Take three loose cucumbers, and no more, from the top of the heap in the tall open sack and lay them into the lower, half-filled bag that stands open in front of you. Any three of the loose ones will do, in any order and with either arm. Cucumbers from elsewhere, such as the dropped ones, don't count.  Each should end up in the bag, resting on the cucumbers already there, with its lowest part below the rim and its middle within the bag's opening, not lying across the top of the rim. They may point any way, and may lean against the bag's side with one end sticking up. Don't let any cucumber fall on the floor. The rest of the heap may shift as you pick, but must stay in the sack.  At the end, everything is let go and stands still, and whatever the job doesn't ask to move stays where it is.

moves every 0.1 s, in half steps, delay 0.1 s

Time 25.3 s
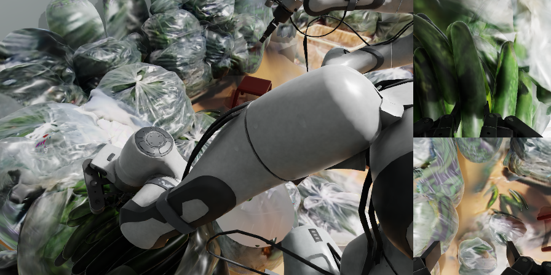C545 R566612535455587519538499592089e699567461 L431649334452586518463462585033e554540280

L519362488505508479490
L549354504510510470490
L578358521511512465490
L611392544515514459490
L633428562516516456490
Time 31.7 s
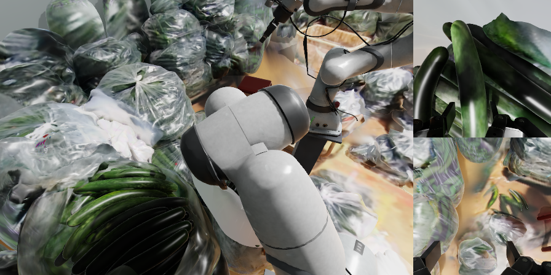C545 R566612535455587519538499592089e699567461 L537718381495598479493521597051e514566316

L494400496
L486362489499502507500
L480336483498502510500
L477316473499500512500
L476310467498498514500e648380386
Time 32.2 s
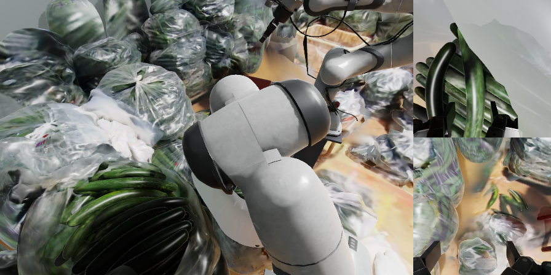C545 R566612535455587519538499592089e699567461 L539697385500598480492520598051e521557307

L474308462499494516500e683388383
L473310460498490519500
L464312451499488521500
L456316446499486521500
L438322433502484521500
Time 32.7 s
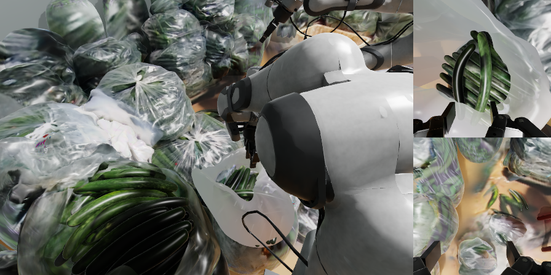C545 R566612535455587519538499592089e699567461 L539663383502598481486519597051e546543289

L428326420502482521500
L409346398504478521500
L404364383504476516500
L397402364505476513500
L392436351503476510500
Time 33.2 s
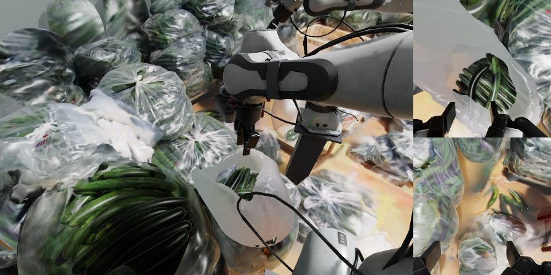C545 R566612535455587519538499592089e699567461 L524634370496599485473514595051e576543275

L391470340502474508500
L392490338503474505500
L394502338503474505500
L390506338502476508500
L386506340500478509500
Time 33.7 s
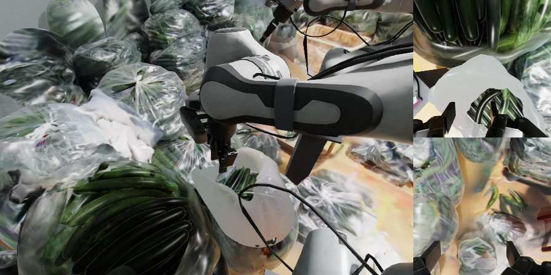C545 R566612535455587519538499592089e699567461 L503630344498599488459510591051e586546267

L380506341501478511500
L379506344501480511500
L379508344499482512500
L383514347498484510500
L386518349497486508500
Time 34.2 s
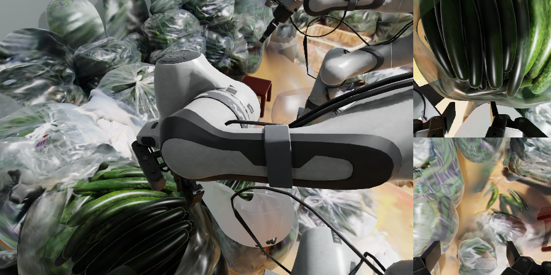C545 R566612535455587519538499592089e699567461 L481630318496600492448505585051e587546266

L400532367496492506500
L411544384495496503500
L434552410492498502500
L449554432492498502500
L468542456492500502500
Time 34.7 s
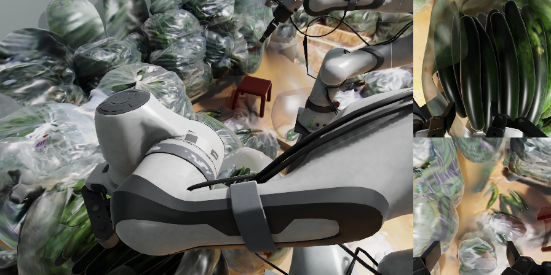C545 R566612535455587519538499592089e699567461 L465635299495600493444503583051e582544269

L483526471494500501500
L491514478495500503500
L493506479493500504500
L496506479493498504500
L496506479493498504500
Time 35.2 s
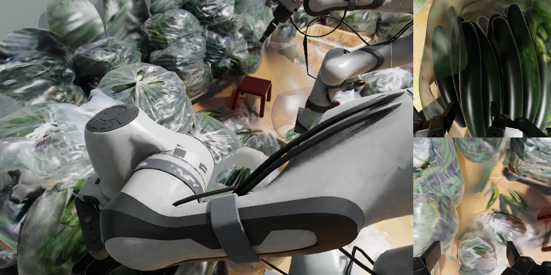C545 R566612535455587519538499592089e699567461 L463638297495600492445504583051e579543269

L497506481495498503500
L500504487
L501502493
hold
hold
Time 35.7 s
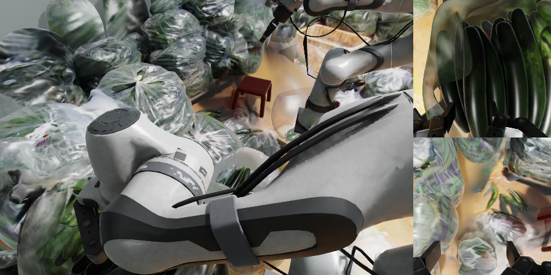C545 R566612535455587519538499592089e699567461 L463639295494599490445505583051e579543269

hold
hold
hold
hold
hold
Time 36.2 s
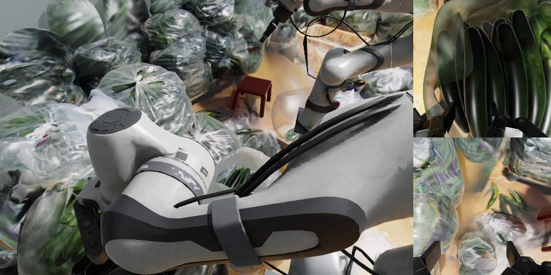C545 R566612535455587519538499592089e699567461 L463638295494599490444505583051e579543269

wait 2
L500512500
L499524498
L498542496
L497556495
L495564496
L494568496
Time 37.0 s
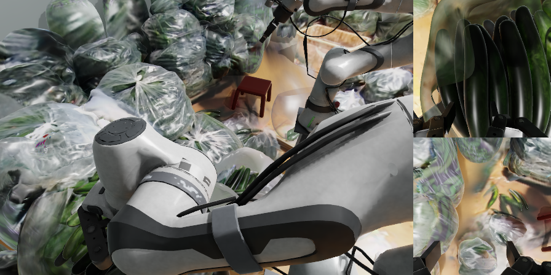C545 R566612535455587519538499592089e699567461 L463645294493599490444505583051e578543269

L494562496
L492554497
L492542497
L492534497
L492524497
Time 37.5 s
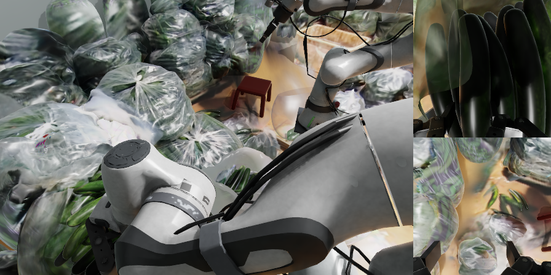C545 R566612535455587519538499592089e699567461 L463653293493599490444505583051e575542270

L492518497
L492512497
L493508499
L493506499
L493506499
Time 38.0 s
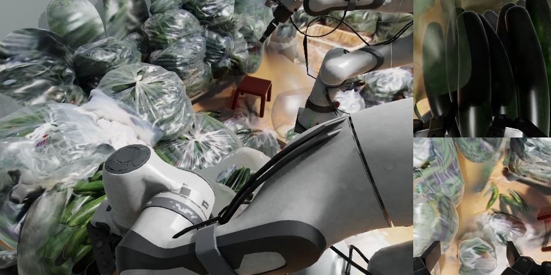C545 R566612535455587519538499592089e699567461 L463655293493599490444505583051e573541270

L494506501500500500460
L494506501500500500460
L494506501499500498460
L501506497500498496460
L501506497500498496460
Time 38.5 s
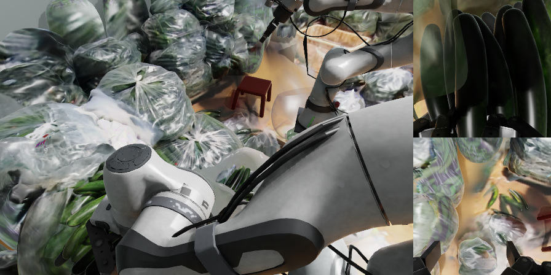C545 R566612535455587519538499592089e699567461 L462655294492599490445504583040e573541271

L501506497500498496460
L501506497
L501506497
L501506497
L501506497
L501506497
L501506497
L501506497
L501506497
L501506497
L501506497
L501506497
L501506497
L496492502
L493480508
L487454518500500496490
L479428529500502496490
L475392547500506496490
L474368563502508495490
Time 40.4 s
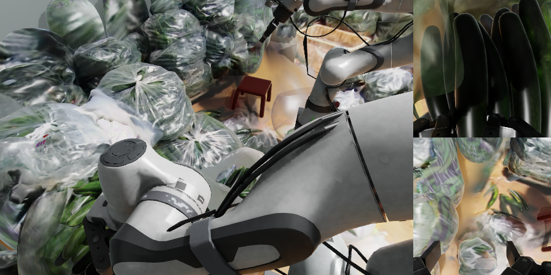C545 R566612535455587519538499592089e699567461 L460650295493599489445505583040e573541271

L506368594502512495490
L537380620503516492490
L580416639506518490490
L613446645506520490490
L630466640505522493490
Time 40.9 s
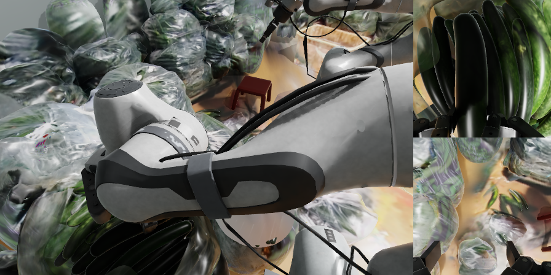C545 R566612535455587519538499592089e699567461 L465635314495599490453507588040e574542270

L638474634503526496490
L641476630502528499490
L643478625500528500490
L644480622500530500490
L641480621500530500490
